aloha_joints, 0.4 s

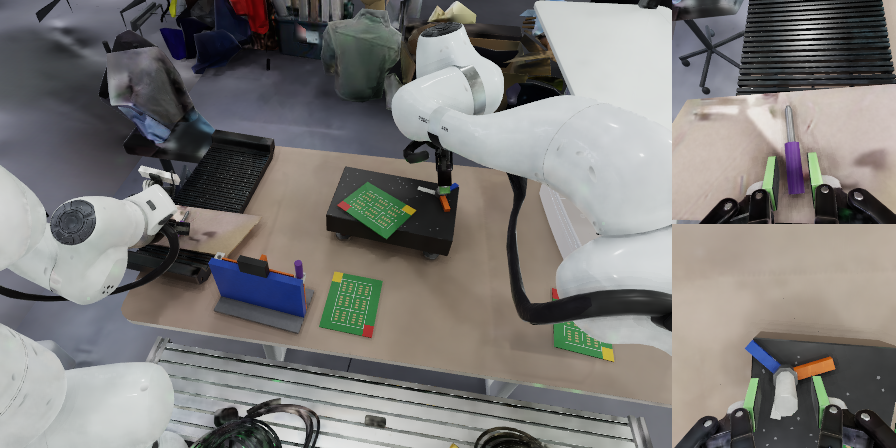R joints 45 34 -19 -73 0 100 120, 613 -87 139, 0 -21 -98, -100 -2 1, 50. L joints 18 -9 10 -169 42 202 -17, 449 507 53, 63 3 -77, 5 -100 0, 30. Camera -113 37 798, 64 11 -76, 17 -99 0
[0.323, -0.166, 0.177, -2.947, 0.738, 3.527, -0.297, 0.34, 0.784, 0.588, -0.327, -1.277, -0.004, 1.753, 2.087, 0.57]

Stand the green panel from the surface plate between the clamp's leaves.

[0.207, -0.246, 0.325, -2.928, 0.916, 3.441, -0.435, 0.34, 0.784, 0.588, -0.327, -1.277, -0.004, 1.753, 2.087, 0.57]
